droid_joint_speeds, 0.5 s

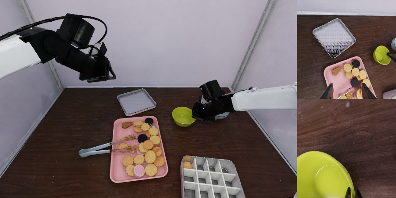R joints 23 107 67 -15 0 36, 426 -226 52, 52 20 -83, -14 -94 -32, 6. L joints -32 100 108 -54 1 -25, 398 149 290, 57 -38 -73, -23 -92 30, 39. Camera -80 3 575, 78 0 -63, 0 -100 0

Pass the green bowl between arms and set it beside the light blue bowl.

[-0.01, 0.04, -0.05, 0.10, -0.01, -0.01, 1.00, 0.00, 0.00, 0.00, 0.00, 0.00, 0.00, 0.57]
